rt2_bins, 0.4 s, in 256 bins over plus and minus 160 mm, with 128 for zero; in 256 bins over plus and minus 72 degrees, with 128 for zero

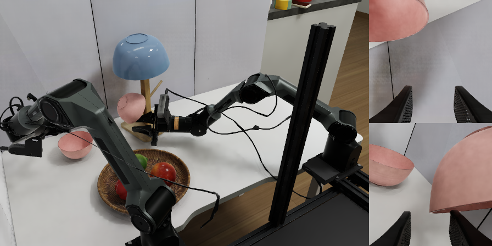R 476 159 76, 53 85 -1, 78 -48 40, 32. L 513 426 146, 75 -42 -52, 56 82 14, 35. Camera -439 485 733, 72 -41 -56, -50 -87 0

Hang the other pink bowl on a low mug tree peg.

0 113 83 127 125 131 131 168 137 128 105 111 142 139 169
